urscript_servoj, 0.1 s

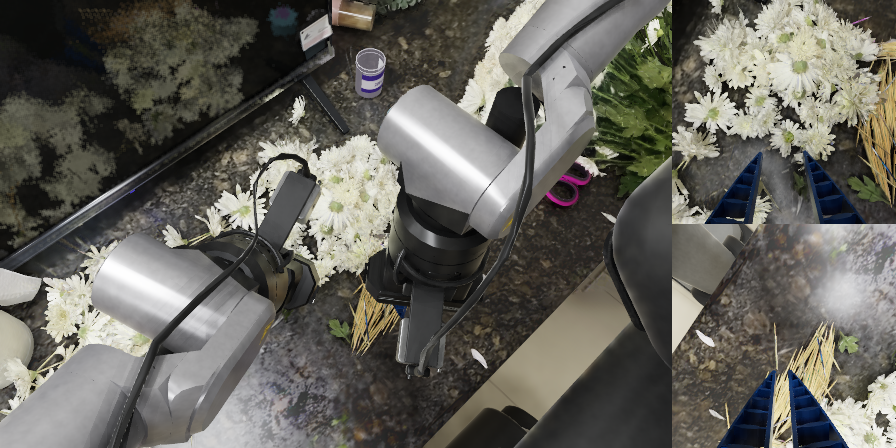R joints 53 -174 -81 -120 63 -57 49, 237 4 58, -8 9 -99, 74 67 0, 12. L joints 61 144 66 -123 -82 -27 -92, 384 81 60, 30 -46 -84, -90 -42 -9, 40. Camera 144 200 675, 35 -29 -89, -65 -76 0
servoj([0.9315, -3.0440, -1.4148, -2.0861, 1.0945, -0.9964, 0.8557]) # right
rq_move(225) # right
servoj([1.0630, 2.5194, 1.1511, -2.1523, -1.4278, -0.4764, -1.6047]) # left
rq_move(155) # left

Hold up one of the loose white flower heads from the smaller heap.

servoj([0.9359, -3.0500, -1.4112, -2.0879, 1.0974, -0.9918, 0.8588]) # right
rq_move(227) # right
servoj([1.0548, 2.5345, 1.1394, -2.1603, -1.4793, -0.4690, -1.6589]) # left
rq_move(168) # left
